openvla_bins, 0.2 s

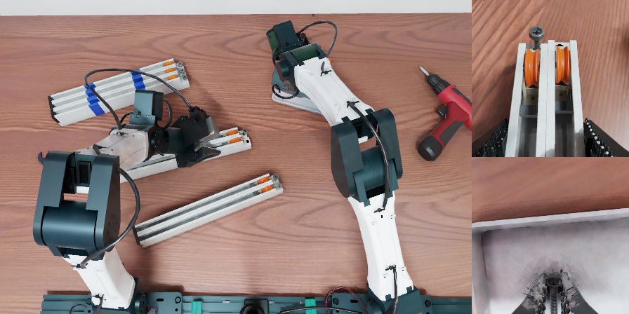R 155 -183 1000, 19 -3 98, 92 36 -16, 11. L -54 -32 925, 77 2 64, 26 90 -34, 42. Camera 900, -4 -34 -94

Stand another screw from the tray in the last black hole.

127 120 112 133 126 128 0 128 128 128 128 128 128 0
